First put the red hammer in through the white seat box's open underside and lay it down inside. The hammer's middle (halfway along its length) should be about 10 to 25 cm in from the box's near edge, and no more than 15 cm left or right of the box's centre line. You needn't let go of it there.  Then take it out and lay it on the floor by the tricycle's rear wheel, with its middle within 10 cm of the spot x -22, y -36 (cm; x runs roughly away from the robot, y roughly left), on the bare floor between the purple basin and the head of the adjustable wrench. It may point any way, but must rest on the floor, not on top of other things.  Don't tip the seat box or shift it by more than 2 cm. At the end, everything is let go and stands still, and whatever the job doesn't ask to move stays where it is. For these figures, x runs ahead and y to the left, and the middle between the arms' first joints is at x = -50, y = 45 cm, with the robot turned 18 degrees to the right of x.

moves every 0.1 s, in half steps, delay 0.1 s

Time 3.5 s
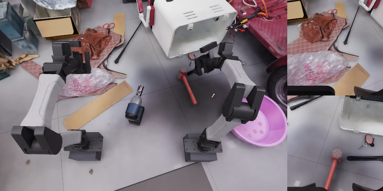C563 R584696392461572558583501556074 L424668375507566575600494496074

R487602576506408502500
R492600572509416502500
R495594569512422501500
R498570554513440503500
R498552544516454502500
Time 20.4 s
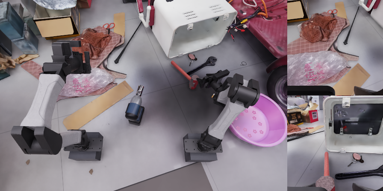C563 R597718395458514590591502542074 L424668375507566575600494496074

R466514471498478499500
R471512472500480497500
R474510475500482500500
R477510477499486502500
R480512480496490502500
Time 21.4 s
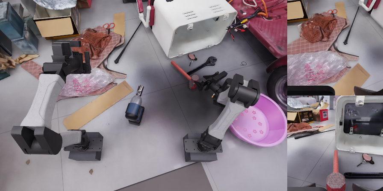C563 R593719391448514584585501552074 L424668375507566575600494496074

hold
R499500502496502499500
R498498503491502495500
R499492507489502489500
R505472519493504479500
R505470536503502477500
R505480552510502477500
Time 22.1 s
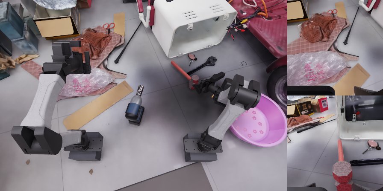C563 R590724387448528581585510551074 L424668375507566575600494496074

R502506552511502483500
R498530549507504488500
R495548542503504492500
R497550540501504496500
R499534540
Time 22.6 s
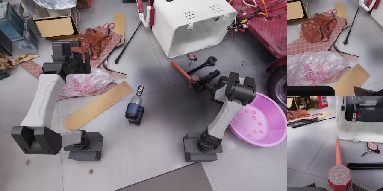C563 R589731393449529581585504552074 L424668375507566575600494496074

R502522540504504495500
R501508534504504498500
R502498527
R503492522
R501490521
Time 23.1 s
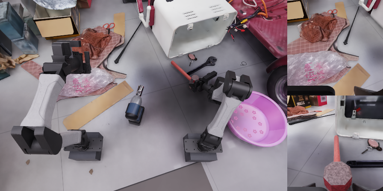C563 R589735395450530581586503552074 L424668375507566575600494496074

R501490521
R501490521
R502492517
R501498508
R500500503
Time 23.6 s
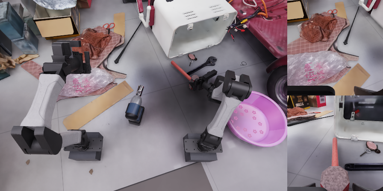C563 R589734398451528582586501551074 L424668375507566575600494496074

hold
hold
hold
hold
R496500505501498498460
R492500507501498498460
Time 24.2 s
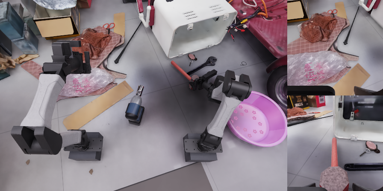C563 R589734398451528583586502550067 L424668375507566575600494496074

R494500505500498500460
R494502501500498500460
R494502501500498500460
R493502499500498500460
R494502501
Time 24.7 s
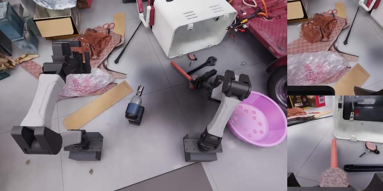C563 R589734399452528583587501550044 L424668375507566575600494496074

R494502501
R494496501
R494490501
R494474501
R496458499
R494440498
R495422496
R493408502509500502490
R488394509517502501490
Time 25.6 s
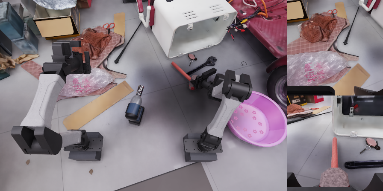C563 R589734398453535581588505548044 L424668375507566575600494496074

R481384518524514501490
R475374526530524500490
R473364538536534500490
R476356547538540499490
R494356551541530499490
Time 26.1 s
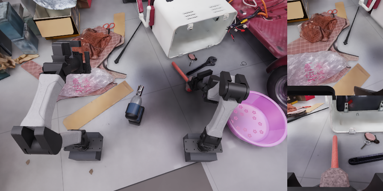C563 R582734395465539585593506535043 L424668375507566575600494496074

R514358551541522499490
R524360551542512497490
R528360549542510495490
R525360550542506495490
R520358549544504496490
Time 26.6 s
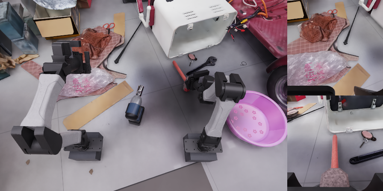C563 R580734395473540588596507526043 L424668375507566575600494496074

R514360547544500496490
R495354559544512496490
R474360566541524496490
R474384556534522499490
R468404554527520501490
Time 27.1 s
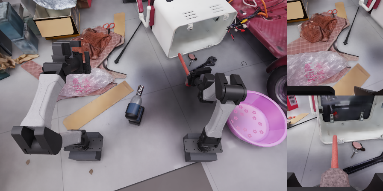C563 R580723401485530594599501516043 L424668375507566575600494496074

R474412556524518501490
R484408563526522500490
R492404569530522498490
R495398572531520499490
R497402569530518498490
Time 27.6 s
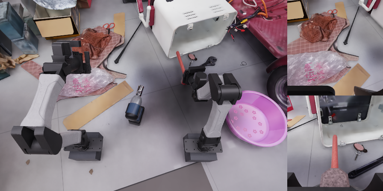C563 R574723403490530595600502510043 L424668375507566575600494496074

R497410563527516498490
R493418558524514498490
R490422555524514498490
R490422555524514498490
R491424554524512498490
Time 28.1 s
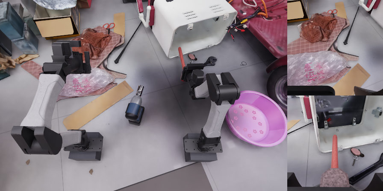C563 R573720407497527596600500503043 L424668375507566575600494496074

R496426550523508500490
R500432546521508499490
R501436544520508500490
R501436544520506500490
R500436543520506500490
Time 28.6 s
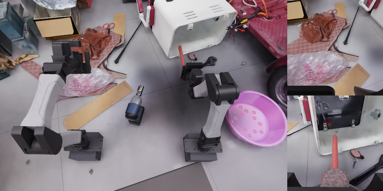C563 R573718408499525597600500501043 L424668375507566575600494496074

R498438539518504499490
R498450529516504499490
R496466515511502499490
R498482506
R499490502
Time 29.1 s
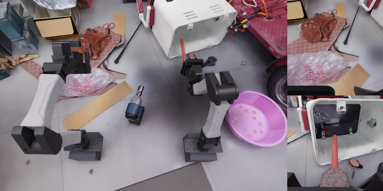C563 R573712414501518598600500498043 L424668375507566575600494496074

R500492500
R502492501
R500492513
R499492524
R497492553
R494494576500500500490
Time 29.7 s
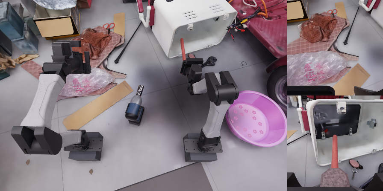C563 R572711415502518598600500498043 L424668375507566575600494496074

R494502566
R497510563
R497518569496502499490
R497522579494502498490
R496518583
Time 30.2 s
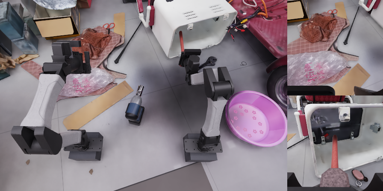C563 R571709431502517598600500498043 L424668375507566575600494496074

R497508586500504500490
R496500578
R497496579
R496498583
R495502585
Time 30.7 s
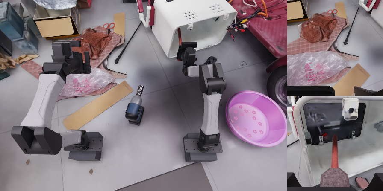C563 R570713447504520598600499496043 L424668375507566575600494496074

R496506580507500501490
R497508576507500501490
R498506574507500501490
R499504567
R501500561507500501490
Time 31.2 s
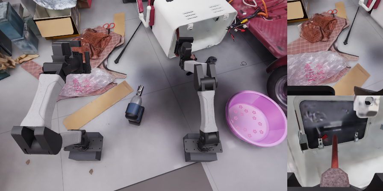C563 R568718462504519598600500496043 L424668375507566575600494496074

R502494552507500501490
R502490547507500501490
R504488541507500501490
R505488539510500500490
R504490534509500502490
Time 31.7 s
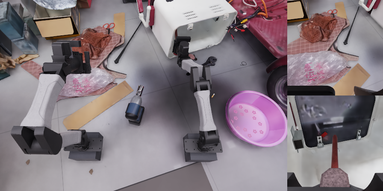C563 R567725470504519598600499496043 L424668375507566575600494496074

R505492529507500501490
R506496522
R507498518
R506498515504500501490
R507498513
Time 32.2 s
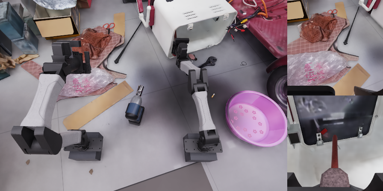C563 R567732473504520598600499496043 L424668375507566575600494496074

R507492513507500501490
R507500511
R508506509
R508514506500500500490
R508518506
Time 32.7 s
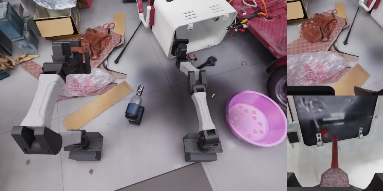C563 R567733474504517598600500496043 L424668375507566575600494496074

R508524503
R507526501
R508528499
R508532499
R510532497
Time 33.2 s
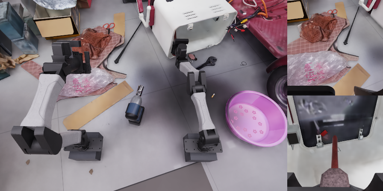C563 R567732476504515599600500496043 L424668375507566575600494496074

R508532496493500499490
R509532495493500499490
R509532495493500499490
R509532495493500499490
R509532495493500499490
R506532495493500499490
R504530495493500499490
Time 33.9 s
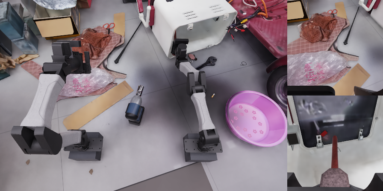C563 R567732476504515599600500496043 L424668375507566575600494496074

R502530494493500499490
R501530493
R501528493
R501534493
R501538493
R501542493
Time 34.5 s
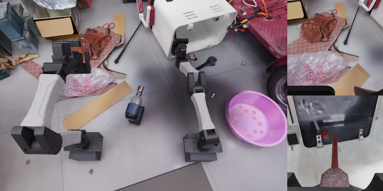C563 R567732476504515599600500496043 L424668375507566575600494496074

R501546493
R500548490493500499490
R500546490493500499490
R501548488493500499490
R501548488491500498490
